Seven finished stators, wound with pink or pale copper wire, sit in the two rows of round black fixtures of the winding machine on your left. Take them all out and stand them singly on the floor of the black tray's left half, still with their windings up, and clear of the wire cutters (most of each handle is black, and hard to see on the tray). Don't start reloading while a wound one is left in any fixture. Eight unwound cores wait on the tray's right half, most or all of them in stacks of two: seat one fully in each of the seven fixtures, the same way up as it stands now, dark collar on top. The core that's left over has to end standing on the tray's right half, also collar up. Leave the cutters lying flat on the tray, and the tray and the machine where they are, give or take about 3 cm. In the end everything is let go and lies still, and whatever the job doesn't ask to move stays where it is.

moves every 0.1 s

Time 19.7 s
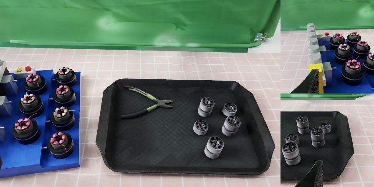C547 R581597292497531595600499503100 L433584293501521598600506498100

L502500501497501500491
L503499503495502500491
L508498508488504500485
L512496512482506500489
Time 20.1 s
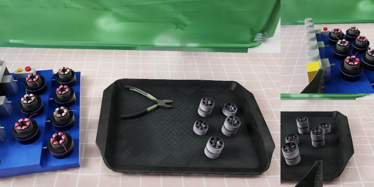C547 R581597292497531595600499503100 L433585294502526597600506497087

L518497520475509500485
L523500525471511501490
L529508533467512502485
L533515537465512503489
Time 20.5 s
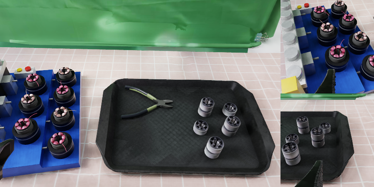C547 R581597292497531595600499503100 L441585304512559580598504482067

L535524539466511504485
L535531538467510506490
L533534532471509506491
L530536527474508506495
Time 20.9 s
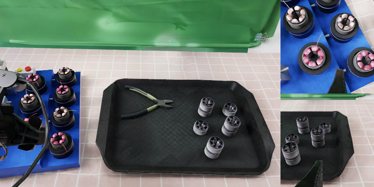C547 R581597292497531595600499503100 L451594316515583554596502471053

L523532518481505505500
L517525512487504504500
L510520506493502502500
L506518503497501501500
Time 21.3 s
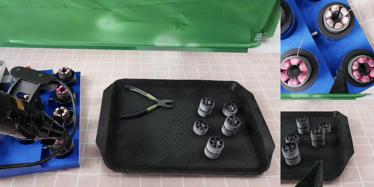C547 R581597292497531595600499503100 L456604321513592537594501466051

L504514501
L503512501
L502509501
L502506501
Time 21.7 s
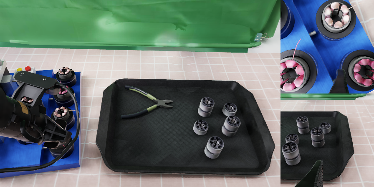C547 R581597292497531595600499503100 L457607321513592537594501466051

L502504500
L502504500
L502504500
L502504500
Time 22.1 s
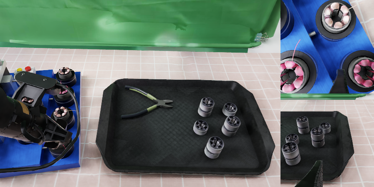C547 R581597292497531595600499503100 L457607321513592537594501466051

L502503500
hold
hold
hold
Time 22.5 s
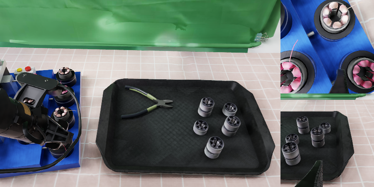C547 R581597292497531595600499503100 L457608321513592537594500466051

hold
L500505500
L501511501
L502515503
L502517504
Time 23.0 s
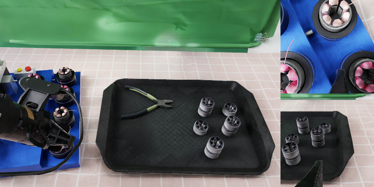C547 R581597292497531595600499503100 L458612321513592537594500466051

L501513503
L501508503
L500503502
hold
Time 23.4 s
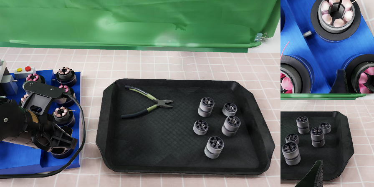C547 R581597292497531595600499503100 L458614322513592537594501466051

hold
hold
L500500500500500500476
L500500500500500500476
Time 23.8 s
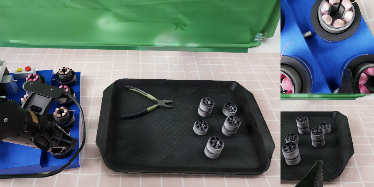C547 R581597292497531595600499503100 L458614322513592537594500465038

L500500500500500500487
L499500500500500500492
L499500500500500500492
L499500500500500500492
L499493500
L499486500
L512476500500504500490
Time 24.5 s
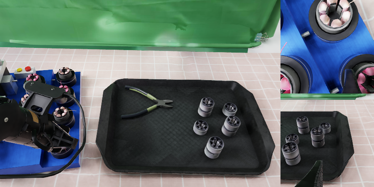C547 R581597292497531595600499503100 L458614322513592537594500465035

L526466500500508500490
L551472499500513500490
L569481499501516499490
L579495499501517499490
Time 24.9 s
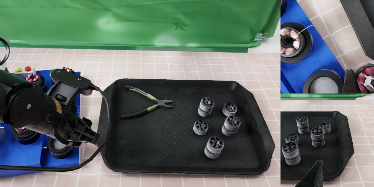C547 R581597292497531595600499503100 L474607322518592534587500451035

L581505499501518500490
L581511499501518500490
L581512500501517499490
L576512501502516497490
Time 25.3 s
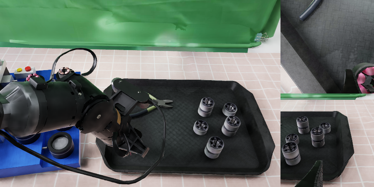C547 R581597292497531595600499503100 L500614321523593528576501434035

L571511501502515497490
L561510501502514497490
L555509501502512497490
L541511501502509497490
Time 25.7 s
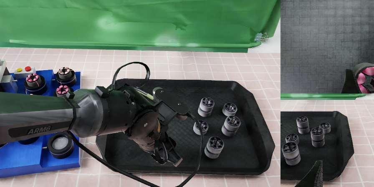C547 R581597292497531595600499503100 L517621321526593524565501424035

L530512501502507497490
L519509501501504497490
L514505501501502497490
L510501500501501497490
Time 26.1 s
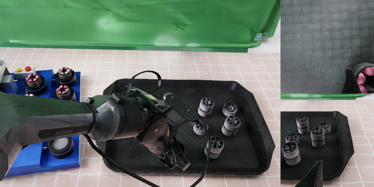C547 R581597292497531595600499503100 L522624322529593524562501421035

L508501499
L505501499500501499522
L503501500500501499522
L503500499499501499515
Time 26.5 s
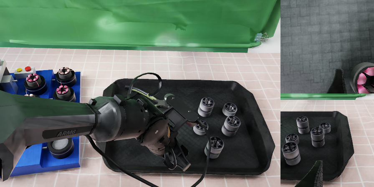C547 R581597292497531595600499503100 L522625322529593524561501421055

L503498500
L503497499
L503497499
L502497500
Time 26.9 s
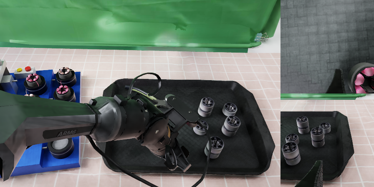C547 R581597292497531595600499503100 L523626322530593524560501420055

L502497500
L502497500
L502497500
L502497501
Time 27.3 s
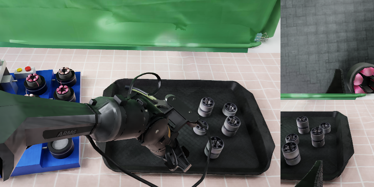C547 R581597292497531595600499503100 L523625321530592523561500420055

L501498501
L501498501
L501498500
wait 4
L500492500
L500484500
L488471501500492501500
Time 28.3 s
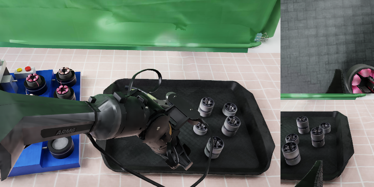C547 R581597292497531595600499503100 L523623322530592523561500421055

L476460502501485500500
L452462505501476500500
L433469507500471501500
L418480507499468502500
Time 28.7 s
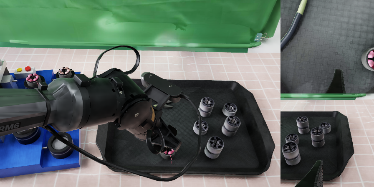C547 R581597292497531595600499503100 L509609324525591532579500439055

L413483506499467502500
L413485505499467502500
L414485505499468502500
L413488505499468502500
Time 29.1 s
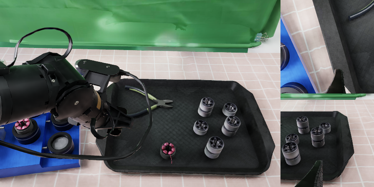C547 R581597292497531595600499503100 L481602326512592538596500472055

L413490504499468502500
L416493503499469502500
L420495503499470502500
L428501502499473502500
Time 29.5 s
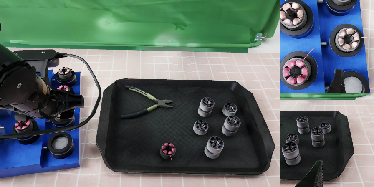C547 R581597292497531595600499503100 L457599328499592540600500503055

L434505501498476502500
L448516499498480502500
L460523498499482501500
L477529497499488501500
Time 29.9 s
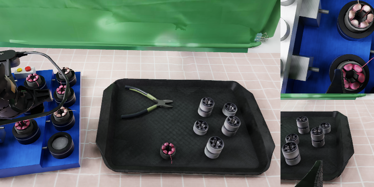C547 R581597292497531595600499503100 L438602329488592538596500530055

L489531499499494501500
L496526499
L497521499
L498514499
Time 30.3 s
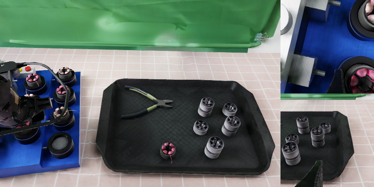C547 R581597292497531595600499503100 L437608329486592537594500533055

L498510499
L498507498
L498507498
L498507498
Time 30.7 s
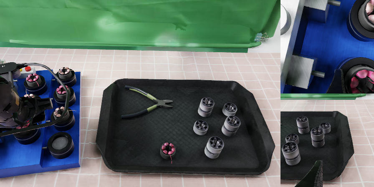C547 R581597292497531595600499503100 L437608329486592538594500533055

L498507498
L498506498
L499504498
L499502499
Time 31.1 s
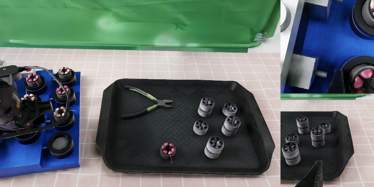C547 R581597292497531595600499503100 L437610328486592537594502533055

hold
hold
hold
L500500500500500500472
L500500500500500500472
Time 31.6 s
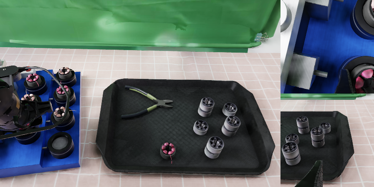C547 R581597292497531595600499503100 L436610328486592536594502533040

L500500500500500500483
L501500500501500500492
L501500500501501500492
L501500500500501500492
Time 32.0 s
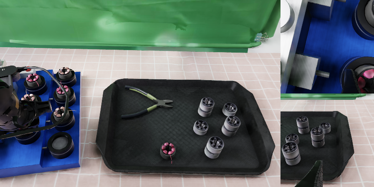C547 R581597292497531595600499503100 L436610328485592537594502534035

L500492500
L501483500
L517474501500503500490
L534464503501506499490
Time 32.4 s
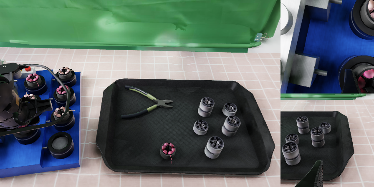C547 R581597292497531595600499503100 L437609328485592536595503532035

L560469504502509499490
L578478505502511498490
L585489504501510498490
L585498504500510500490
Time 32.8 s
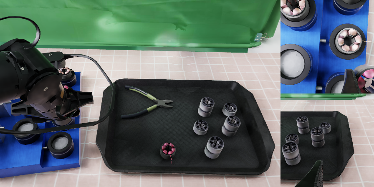C547 R581597292497531595600499503100 L463602330492592538598501518035

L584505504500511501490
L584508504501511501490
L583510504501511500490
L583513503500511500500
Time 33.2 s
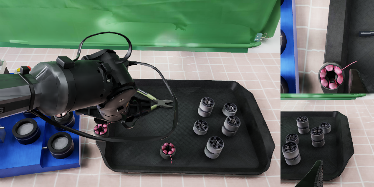C547 R581597292497531595600499503100 L492607333498592540600501504026

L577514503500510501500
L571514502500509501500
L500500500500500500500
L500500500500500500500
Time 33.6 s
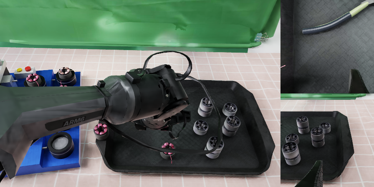C547 R581597292497531595600499503100 L508613333500592539600502495026

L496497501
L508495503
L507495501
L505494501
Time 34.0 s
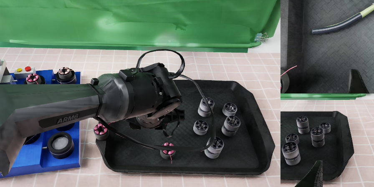C547 R581597292497531595600499503100 L506613333499592539600503497026

L505494501
L505494501
L504495500
L501497499
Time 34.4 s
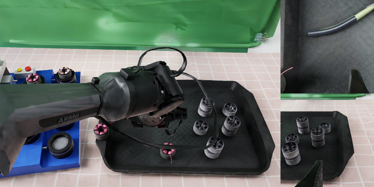C547 R581597292497531595600499503100 L508612334500592540600501496026

hold
hold
hold
L495495499500500500530
L491490499500501500530
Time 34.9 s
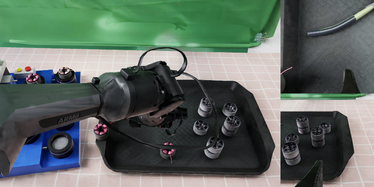C547 R581597292497531595600499503100 L508611334501592540600501496045

L473488498500504500516
L455489496500507500500
L443495496500508500500
L443498497501509499500
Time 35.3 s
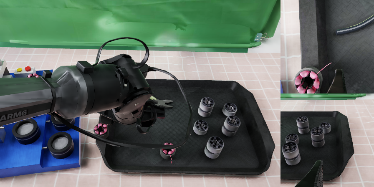C547 R581597292497531595600499503100 L494608332502592539599503489054

L453501497501508498500
L461504498501507498500
L475506499500505498500
L484507499500503498500
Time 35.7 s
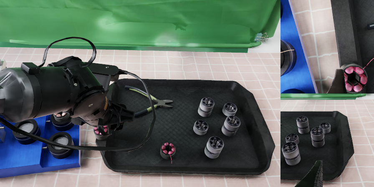C547 R581597292497531595600499503100 L482609331505592539598503482054

L493505499
L497502499
hold
hold
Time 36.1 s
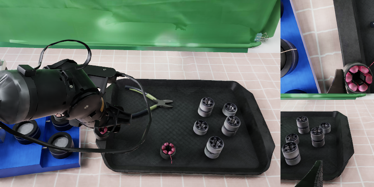C547 R581597292497531595600499503100 L481610331506592539598502481054

L498500500
hold
hold
hold
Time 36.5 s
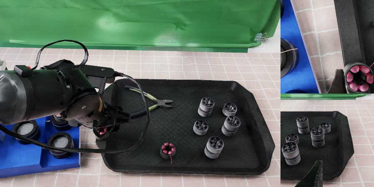C547 R581597292497531595600499503100 L481610331506592539598501481054

hold
hold
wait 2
L499507500
L498514501
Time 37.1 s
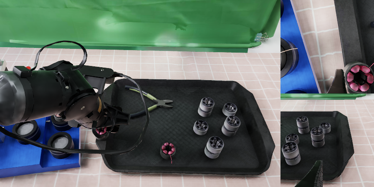C547 R581597292497531595600499503100 L481611331507592539598500481054

L498519501
L498523501
L498521501
L499517501
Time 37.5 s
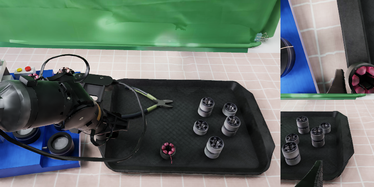C547 R581597292497531595600499503100 L481616331508591540598499481054

L499511501
L499507501
L499506501
L498506500
L499506500
